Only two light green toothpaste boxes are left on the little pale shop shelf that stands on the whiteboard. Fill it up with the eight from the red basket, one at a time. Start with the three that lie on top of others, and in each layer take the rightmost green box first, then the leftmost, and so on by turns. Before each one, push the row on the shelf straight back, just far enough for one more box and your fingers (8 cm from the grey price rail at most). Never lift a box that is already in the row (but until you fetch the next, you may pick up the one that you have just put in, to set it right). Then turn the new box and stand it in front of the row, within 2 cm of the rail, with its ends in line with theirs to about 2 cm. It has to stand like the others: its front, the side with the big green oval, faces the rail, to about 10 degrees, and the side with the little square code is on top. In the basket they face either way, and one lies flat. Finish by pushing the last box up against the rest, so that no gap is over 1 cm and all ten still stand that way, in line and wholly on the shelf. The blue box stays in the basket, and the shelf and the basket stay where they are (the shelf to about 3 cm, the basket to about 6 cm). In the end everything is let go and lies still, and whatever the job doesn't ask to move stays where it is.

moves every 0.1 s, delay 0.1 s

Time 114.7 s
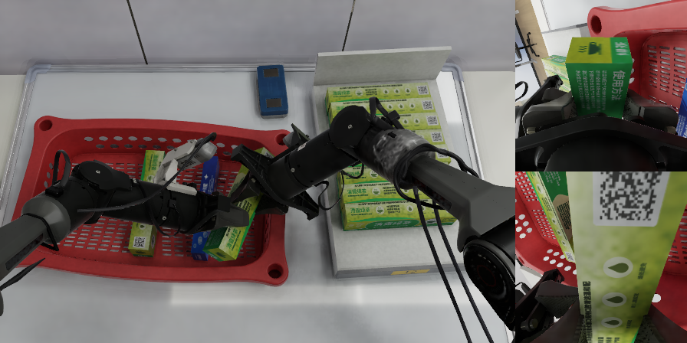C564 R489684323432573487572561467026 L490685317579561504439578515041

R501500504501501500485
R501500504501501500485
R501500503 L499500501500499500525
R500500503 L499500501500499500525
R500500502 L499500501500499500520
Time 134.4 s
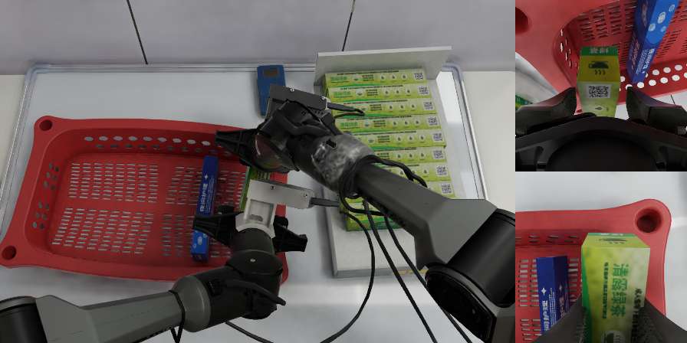C564 R497684344488593534597519484026 L494688323495575566403480516053

R499496499 L501482483
R500497499 L494476478499500499500
R500497499 L487474477498499498500
R500498500 L475479483497497498500
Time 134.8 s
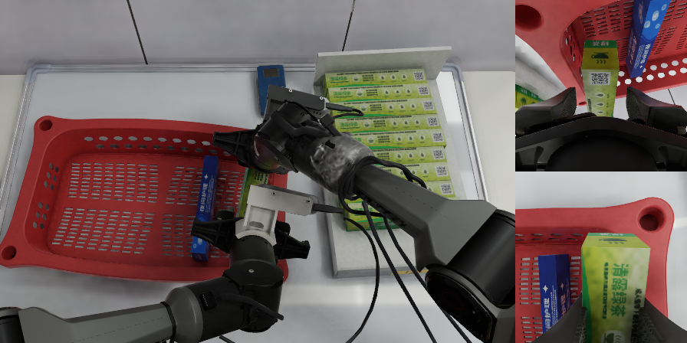C564 R497684344487593535597519485026 L494682318497574567403482516054

R501499500 L464486487496496498500
R501492499497498501490 L457490491495496498500
R502484498495495502490 L455491494495496498500
R506482492494488501490 L456490496496496497500
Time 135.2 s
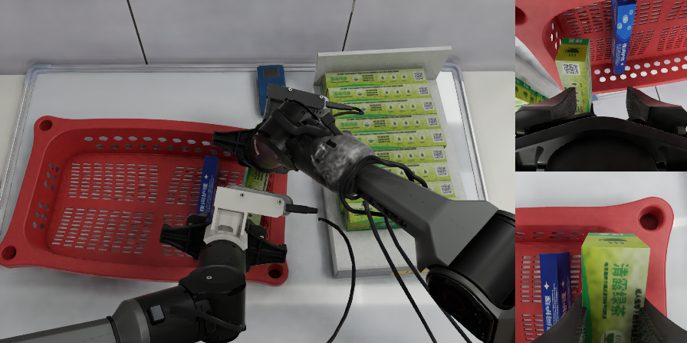C564 R497682343487593533597519486026 L484675314498576565402486514054

R511483488494483500490 L459489496496496497500
R517491483496479497490 L460488496496496497500
R519499480497477495490 L460488496496497497500
R522506478498477494490 L459489496496497497500
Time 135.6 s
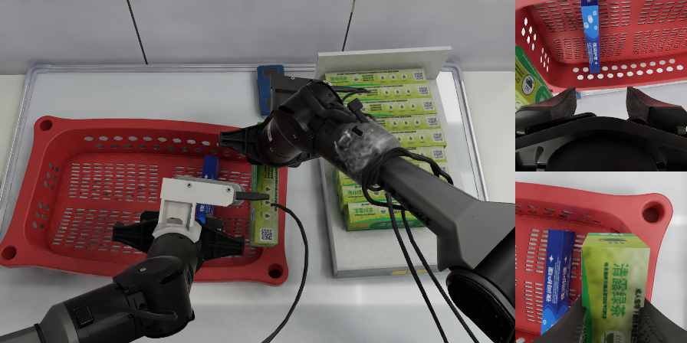C564 R500676340481595526598518504026 L471669313499577563401491510054

R522510477498476493490 L458490495496496497500
R522511477498476493490 L459491495496496497500
R522511478499476494490 L459491494496496497500
R523511478499477494490 L459491493497496497500
